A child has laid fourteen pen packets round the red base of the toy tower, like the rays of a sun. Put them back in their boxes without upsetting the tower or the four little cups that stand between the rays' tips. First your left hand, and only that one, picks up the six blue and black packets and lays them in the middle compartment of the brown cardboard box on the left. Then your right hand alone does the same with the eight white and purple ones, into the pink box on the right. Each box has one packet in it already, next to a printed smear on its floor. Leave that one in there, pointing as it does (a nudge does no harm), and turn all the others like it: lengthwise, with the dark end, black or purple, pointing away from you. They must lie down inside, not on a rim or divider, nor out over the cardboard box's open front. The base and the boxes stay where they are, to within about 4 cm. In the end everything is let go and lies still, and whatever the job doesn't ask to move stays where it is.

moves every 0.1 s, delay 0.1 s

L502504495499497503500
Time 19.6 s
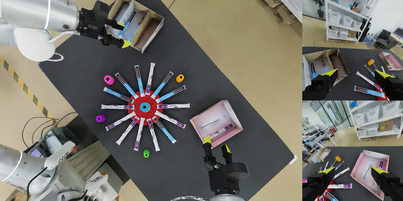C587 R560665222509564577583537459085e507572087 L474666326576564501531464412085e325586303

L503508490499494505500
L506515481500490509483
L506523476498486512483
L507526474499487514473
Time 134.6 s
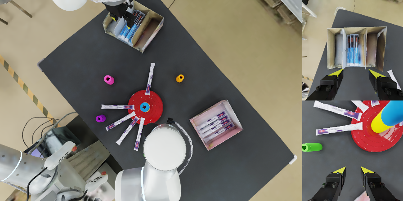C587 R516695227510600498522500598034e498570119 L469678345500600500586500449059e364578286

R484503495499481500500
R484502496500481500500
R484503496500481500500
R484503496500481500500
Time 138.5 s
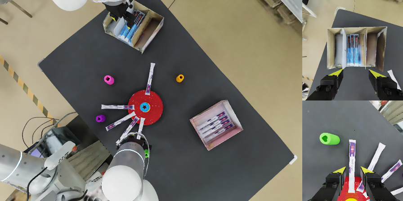C587 R484703223504599517402500520034e507575109 L469678345500600500586500449059e364578286

R506527502
R505519501
R504514500
R504510501
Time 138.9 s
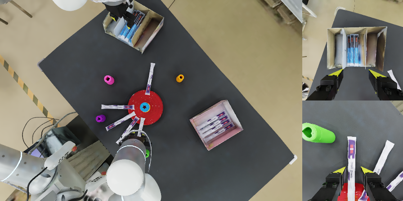C587 R484710224503599516402500521034e508578113 L469678345500600500586500449059e364578286

R503507500500500500492
R503505500499501500492
R503502500500501500468
R503501500500501500472
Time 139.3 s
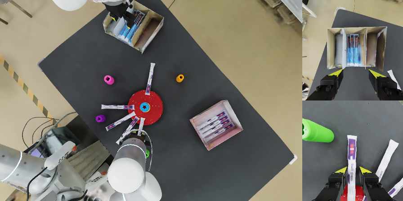C587 R485712224503599516402500521016e509578114 L469678345500600500586500449059e364578286

R502498500500500500484
R502496499500501500484
R502485500500501500484
R501475501
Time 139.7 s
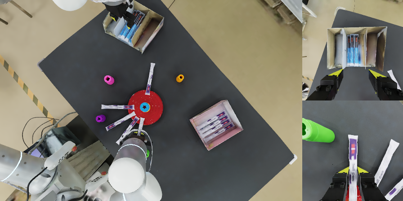C587 R485711223503599514402500521016e508578114 L469678345500600500586500449059e364578286

R499478504
R499487505
R501496502
R502499500
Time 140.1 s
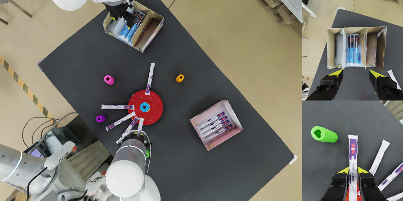C587 R485706223503599516402500521016e507576111 L469678345500600500586500449059e364578286

R502499501
hold
R502482501500504500490
R504465501500508500490
R511458508502513499490
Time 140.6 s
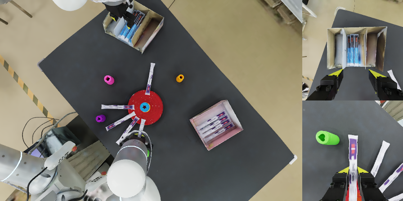C587 R486701222504599513404500527016e506574109 L469678345500600500586500449059e364578286

R519462512502518499490
R527478511500520500490
R530487512500520500490
R529495509500520500490
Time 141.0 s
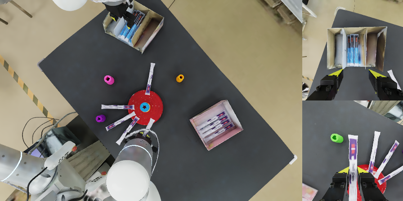C587 R495691226507599512415500553016e503571106 L469678345500600500586500449059e364578286

R525499507500520500490
R520501505499520500490
R517501504499519500490
R516501505499519500490
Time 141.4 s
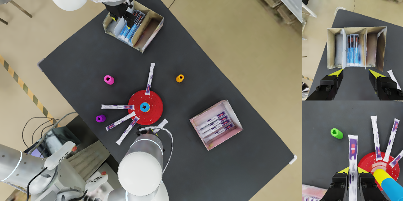C587 R503691228510599509434500575016e502570109 L469678345500600500586500449059e364578286

R516501505499520500490
R517501505499520500490
R516500505499519500490
R517500505500519500490
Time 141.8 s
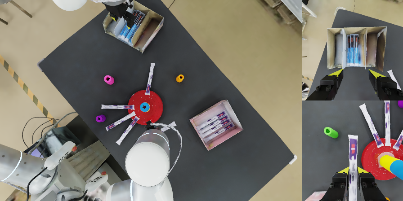C587 R509691229511599505458500591016e500570113 L469678345500600500586500449059e364578286

R517501506500520500490
R517502504499520501490
R516501505499519501490
R517500506500520500490
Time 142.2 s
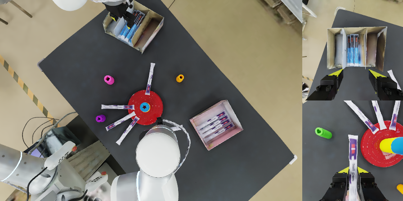C587 R515691230510599501486500599016e499569117 L469678345500600500586500449059e364578286

R517500506500520500490
R517502504500519500490
R517502505500520500490
R516502504500520501490
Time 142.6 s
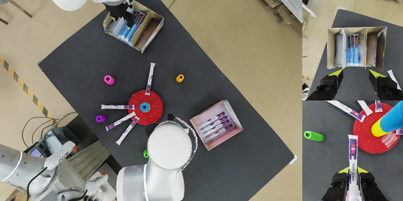C587 R521691232510600499516500599016e497570121 L469678345500600500586500449059e364578286

R517501505500519501490
R518501505500520500490
R517501506500520500490
R517501505500519500490
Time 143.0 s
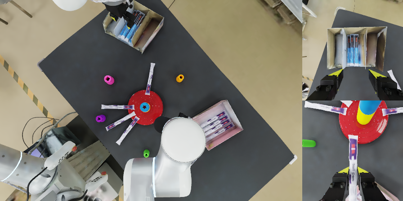C587 R527692233507600496543500590016e496571126 L469678345500600500586500449059e364578286

R517501505500520500490
R517501505500520500490
R517501505501520500490
R518501505501520500490
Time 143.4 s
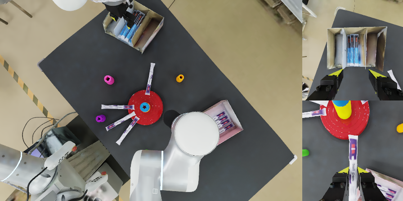C587 R533692235505600495568500574016e495572130 L469678345500600500586500449059e364578286

R518502504500520500490
R518502505500520500490
R517502505500519500490
R518501504501519500490
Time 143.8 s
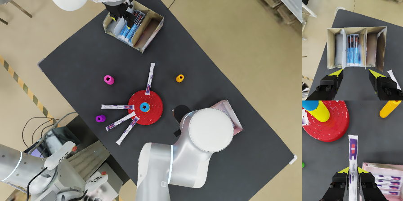C587 R539692236503600494586500551016e494573134 L469678345500600500586500449059e364578286

R518501504501520500490
R519502503500520500490
R519503504500520500490
R518503504501520500490
